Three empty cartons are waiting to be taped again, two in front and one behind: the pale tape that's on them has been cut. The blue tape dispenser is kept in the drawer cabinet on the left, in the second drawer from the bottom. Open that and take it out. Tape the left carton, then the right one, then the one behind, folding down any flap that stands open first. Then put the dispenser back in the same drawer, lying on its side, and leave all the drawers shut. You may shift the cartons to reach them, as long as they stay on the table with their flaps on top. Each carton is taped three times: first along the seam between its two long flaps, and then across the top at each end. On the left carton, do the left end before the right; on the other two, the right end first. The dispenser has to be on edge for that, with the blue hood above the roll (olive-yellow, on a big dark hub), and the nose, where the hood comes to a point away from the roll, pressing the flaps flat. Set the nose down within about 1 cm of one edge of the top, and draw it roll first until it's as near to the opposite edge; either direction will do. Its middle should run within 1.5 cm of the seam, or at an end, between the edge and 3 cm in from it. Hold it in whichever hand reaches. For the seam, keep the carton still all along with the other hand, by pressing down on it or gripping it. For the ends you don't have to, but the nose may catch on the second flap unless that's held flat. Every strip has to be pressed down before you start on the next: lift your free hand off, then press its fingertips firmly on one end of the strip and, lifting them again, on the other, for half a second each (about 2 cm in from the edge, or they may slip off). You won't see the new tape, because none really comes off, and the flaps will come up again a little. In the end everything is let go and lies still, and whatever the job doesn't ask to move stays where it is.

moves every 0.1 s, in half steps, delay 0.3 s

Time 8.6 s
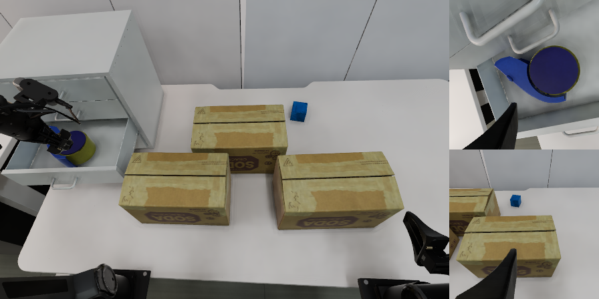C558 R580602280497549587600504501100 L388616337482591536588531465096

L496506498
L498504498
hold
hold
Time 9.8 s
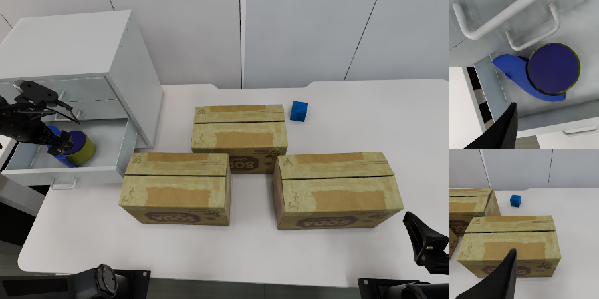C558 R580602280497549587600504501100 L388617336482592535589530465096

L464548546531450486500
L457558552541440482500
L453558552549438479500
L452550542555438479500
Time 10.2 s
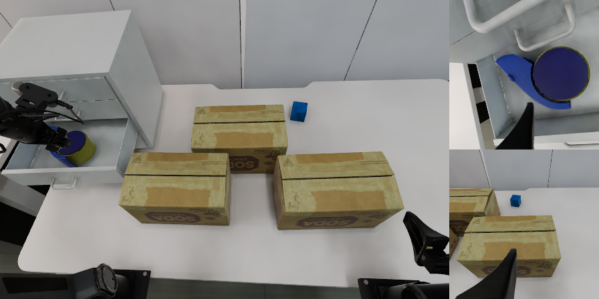C558 R580602280497549587600504501100 L386621339480590540593530478066

L454542534557438479500
L455530524557444481500
L459522520555448483500
L469512514541462488500
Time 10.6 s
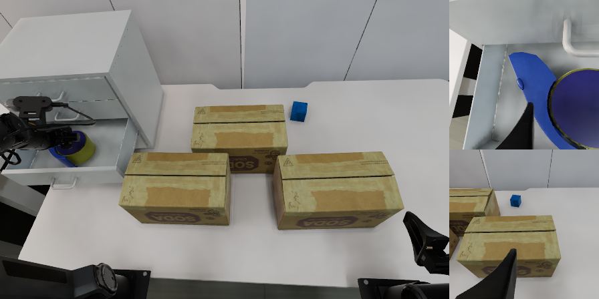C558 R580602280497549587600504501100 L378633347472579555596518523066

L477504511530474492500
L485504513516486497500
L487506515508494500500
L485514521
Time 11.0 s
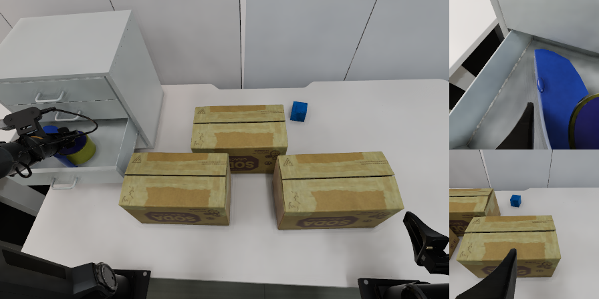C558 R580602280497549587600504501100 L373637349464568564589504546066

L483522529
L484530531
L485538527
L493538516494502498500
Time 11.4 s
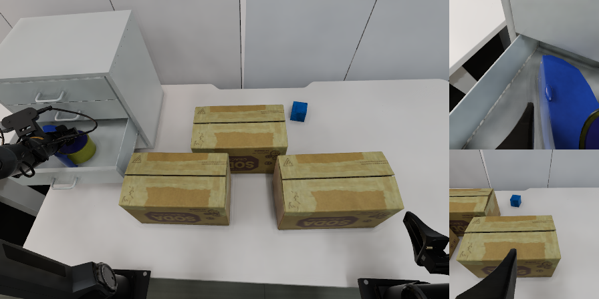C558 R580602280497549587600504501100 L370637353461563567586499551066

L498538508492502496500
L500536504492502496500
L500536504492502494500
L500536504492502494460
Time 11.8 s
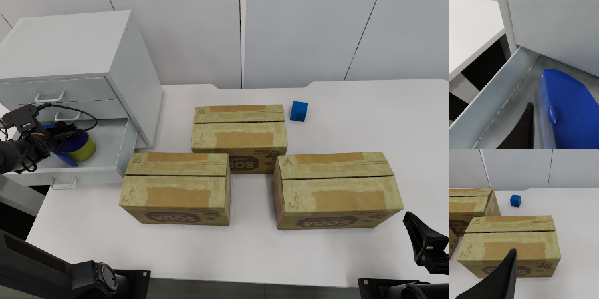C558 R580602280497549587600504501100 L368638356460561568586500551066

L502536504492500494460
L504534498492500494460
L506534496490500493460
L508536498492500492460
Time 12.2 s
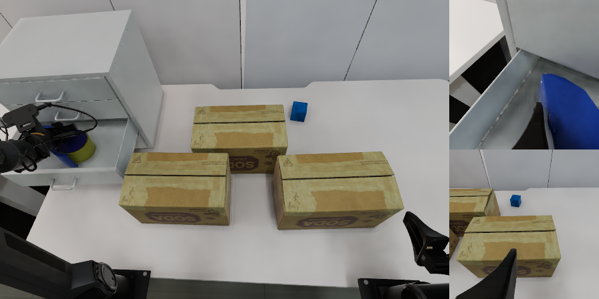C558 R580602280497549587600504501100 L367638357459560569586501550046

L508534496492500492460
L508534496492500492490
L508536496490500493490
L508534494492498492490
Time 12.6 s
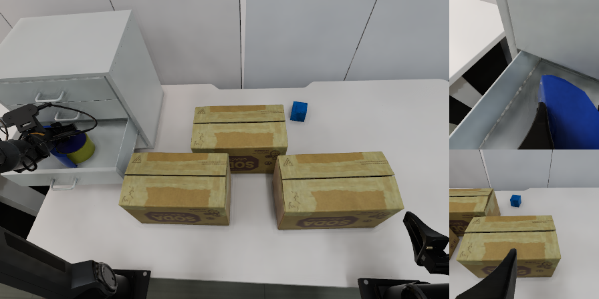C558 R580602280497549587600504501100 L367639357459560569586501550046

L510534492492496492490
L513534479492488490490
L514534469492482490490
L518536457492476490490
L521538449489474489490
L524538453488482491490
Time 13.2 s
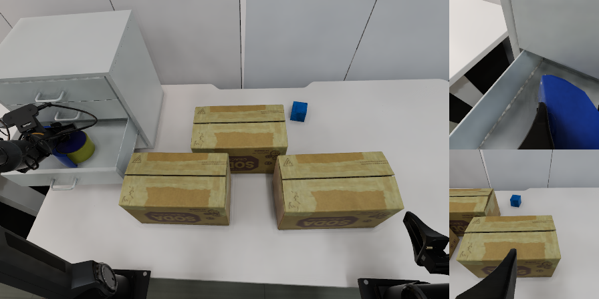C558 R580602280497549587600504501100 L366638357456559568584501554046

L526536461488490491490
L525536473488498493490
L523536479488502493490
L523536485488504493521
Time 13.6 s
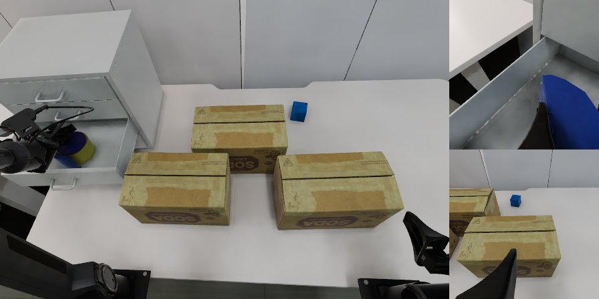C558 R580602280497549587600504501100 L366639352447559561575498567046

L523536485488506493521
L523536487488506493517
L523534489488508493500
L522530491490508493500
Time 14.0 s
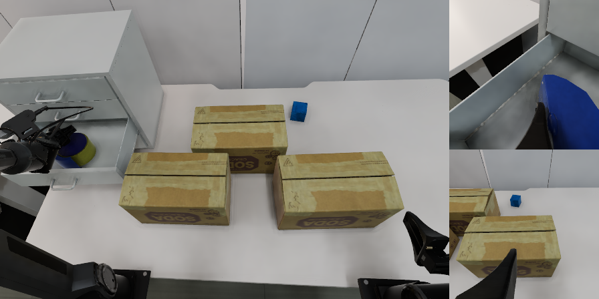C558 R580602280497549587600504501100 L366639350445559559573499569056

L520528493490506495500
L520528493490506495500
L522522491492506494500
L525518487492506494500
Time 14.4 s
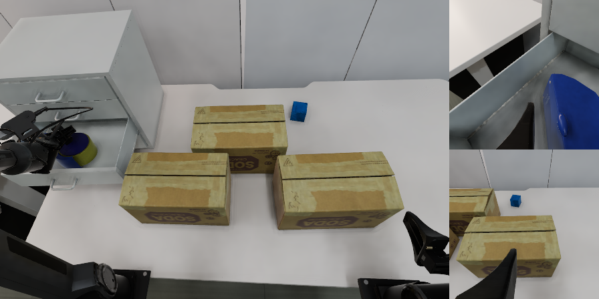C558 R580602280497549587600504501100 L366639350445559559572499569066

L535504476492506494500
L542490466492506494500
L542486466494504494500
L535480472496504494500
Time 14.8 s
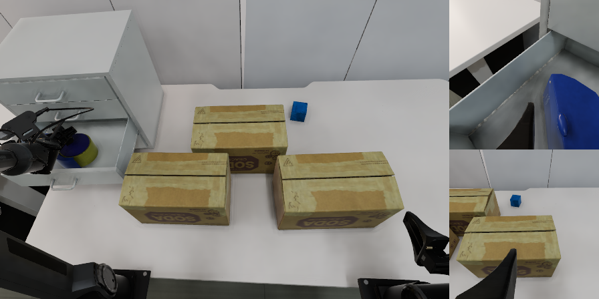C558 R580602280497549587600504501100 L368639348445560558573500568066

L519482485
L508484498
L502484504
L500484504
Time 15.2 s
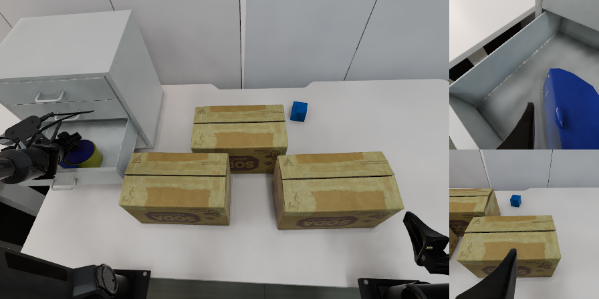C558 R580602280497549587600504501100 L374638342449566556574501567066

L500484506
L500486506
L498486506
L498486504
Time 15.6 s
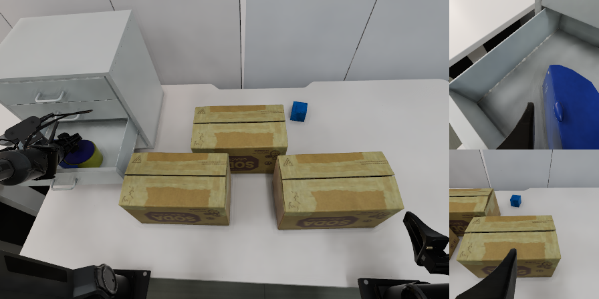C558 R580602280497549587600504501100 L375638342449566556575501567066

L496488504
L494488504
L494490504
L494490504
